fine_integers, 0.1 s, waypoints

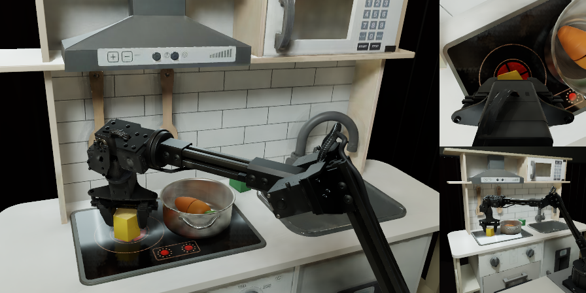R 383 224 94, 27 -16 -95, -48 -87 1, 37. Camera -171 353 449, 82 -42 -39, -44 -90 4
38308,22354,9400,29235,-7537,4688,3735

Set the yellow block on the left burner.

38364,22521,8924,29244,-7469,5002,5040
